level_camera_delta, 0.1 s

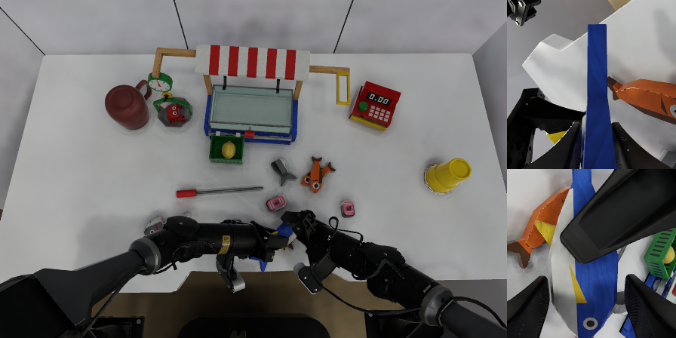R 88 697 100, -57 70 43, -52 -71 48, 56. L 55 701 72, 84 54 5, -48 70 53, 20. Camera 757, 0 95 31, 100 0 0

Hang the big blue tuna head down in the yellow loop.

R506494497500500500499 L500498501500500500495
